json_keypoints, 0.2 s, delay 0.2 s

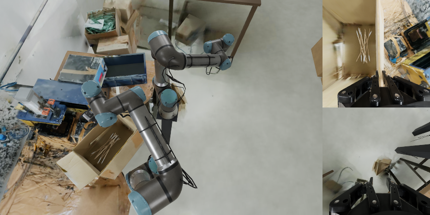R -285 -604 172, 16 -12 -98, 74 67 4, 45. L 311 74 440, 5 -3 -100, 87 -48 6, 14. Camera -52 473 1449, 7 -45 -89, -99 -15 0
{"right": {"points": [-304.8, -589.7, 289.1, -309.5, -626.1, 170.3, -261.3, -582.6, 172.8]}, "left": {"points": [304.4, 77.7, 560.2, 325.6, 66.1, 441.4, 295.6, 82.8, 439.4]}}

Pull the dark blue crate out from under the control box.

{"right": {"points": [-467.0, -538.3, 259.1, -485.0, -563.0, 138.6, -427.9, -532.2, 141.3]}, "left": {"points": [216.0, -54.0, 640.3, 245.9, -72.9, 525.2, 229.5, -62.3, 521.0]}}
